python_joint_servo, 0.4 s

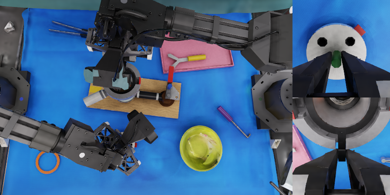R joints -9 38 -42 -1 97 -91, 87 50 170, 1 -3 -100, 14 99 -2, 8. L joints -23 23 11 11 53 -70, -144 60 36, 11 -11 -99, -76 -65 -2, 11. Camera -129 7 668, 21 -3 -98, 1 -100 3
right.servo_j([-0.160, 0.661, -0.734, -0.013, 1.691, -1.580])
right.gripper.move(0.008)
left.servo_j([-0.406, 0.398, 0.193, 0.188, 0.921, -1.227])
left.gripper.move(0.011)

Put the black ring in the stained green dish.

right.servo_j([-0.095, 0.663, -0.812, -0.175, 1.752, -1.534])
right.gripper.move(0.000)
left.gripper.move(0.000)
